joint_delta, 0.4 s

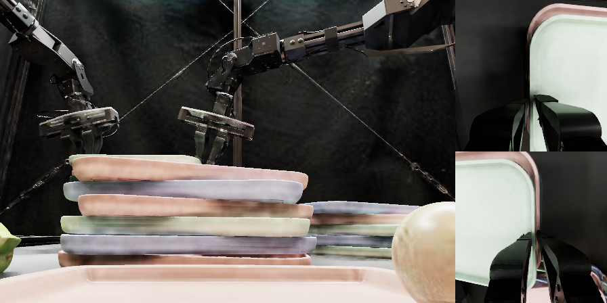R joints -25 36 -35 -5 71 71, 263 67 152, 18 27 -94, -6 -96 -29, 4. L joints 66 -13 31 -13 64 -15, 271 300 154, 6 -27 -96, -4 -96 27, 5. Camera -310 15 36, 97 1 26, 0 -100 1

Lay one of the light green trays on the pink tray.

R494492495500498497496 L507495490496498504495
